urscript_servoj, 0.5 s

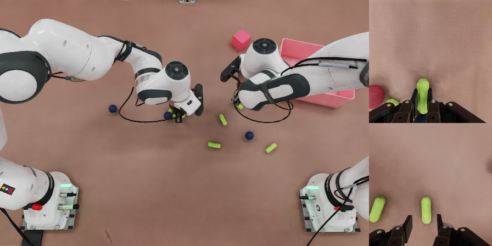R joints 50 13 -10 -140 7 153 -14, 375 -219 62, 0 0 -100, 75 -67 0, 42. L joints -23 37 -34 -118 35 143 9, 319 40 21, 0 0 -100, -100 -2 0, 17. Camera -107 9 1032, 36 1 -93, 1 -100 0
servoj([0.8778, 0.2315, -0.1827, -2.4462, 0.1251, 2.6680, -0.2409]) # right
rq_move(136) # right
servoj([-0.4018, 0.6424, -0.5966, -2.0566, 0.6028, 2.5045, 0.1514]) # left
rq_move(205) # left

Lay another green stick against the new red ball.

servoj([0.8778, 0.2315, -0.1827, -2.4462, 0.1251, 2.6646, -0.2409]) # right
rq_move(134) # right
servoj([-0.3938, 0.6424, -0.6087, -2.0598, 0.6135, 2.4948, 0.1936]) # left
rq_move(255) # left
